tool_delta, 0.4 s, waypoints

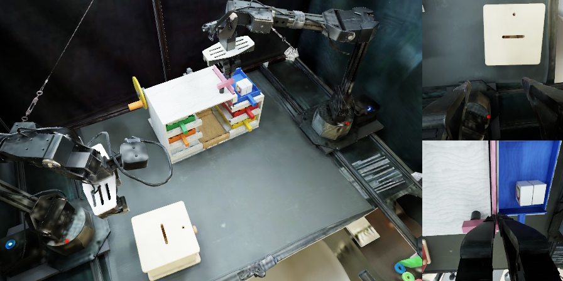R 51 627 717, -1 100 7, 89 -2 45, 0. L -204 612 296, 24 97 11, 38 1 -92, 68. Camera 889, 0 80 59, 100 0 0

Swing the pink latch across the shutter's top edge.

R494502500500500499500 L500500500500500500501
